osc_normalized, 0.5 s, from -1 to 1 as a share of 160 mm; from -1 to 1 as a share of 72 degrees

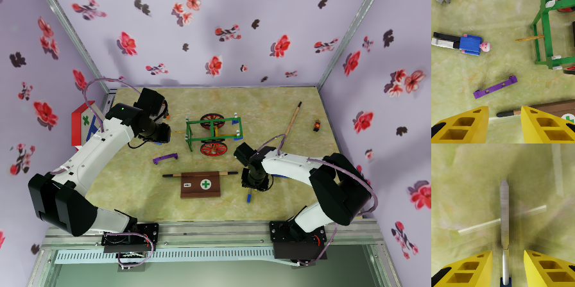R 174 -156 15, -3 0 -100, -27 -96 1, 28. L 311 191 193, 36 -6 -93, -12 -99 2, 29. Camera -106 -5 847, 50 -1 -86, -1 -100 0

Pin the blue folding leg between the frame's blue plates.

[0.003, -0.002, 0.002, -0.002, -0.003, 0.000, 1.00, 0.000, 0.000, 0.000, 0.000, 0.000, 0.000, 0.37]
